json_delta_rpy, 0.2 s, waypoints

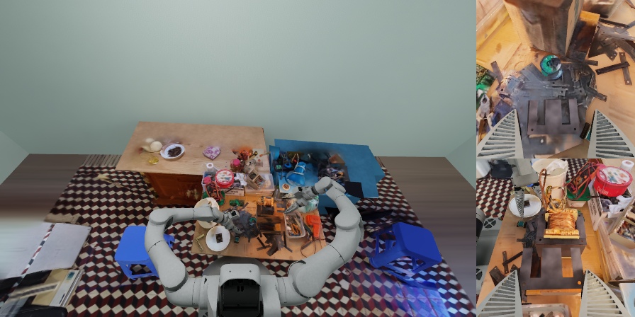R 513 -329 283, 2 57 -82, 100 -6 -1, 100. L 454 -6 93, 16 -46 -88, -95 -31 -1, 113. Camera -69 18 1460, 65 -2 -76, -1 -100 2

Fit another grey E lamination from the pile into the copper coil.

{"right": {"position": {"x": 7.4, "y": 2.0, "z": -0.8}, "rotation": {"roll": 0.1, "pitch": 0.3, "yaw": -0.7}, "grip": 0.80}, "left": {"position": {"x": 2.5, "y": 1.6, "z": -6.9}, "rotation": {"roll": -0.2, "pitch": 0.1, "yaw": 0.1}, "grip": 0.95}}
